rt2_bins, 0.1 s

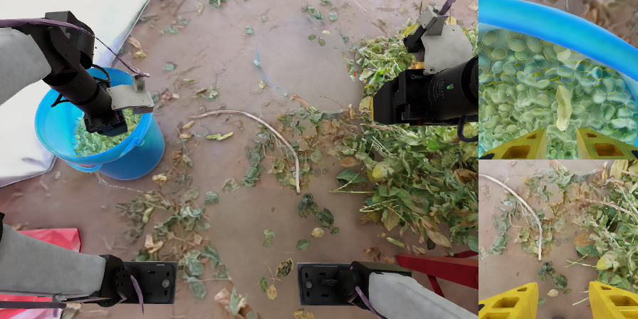R 280 -250 344, 36 2 -93, 3 -100 -1, 37. L 342 280 187, 8 2 -100, -92 -39 -8, 21. Camera 79 -2 648, 35 0 -93, 1 -100 0

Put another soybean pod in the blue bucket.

0 128 128 128 128 128 128 153 129 123 145 127 128 125 151
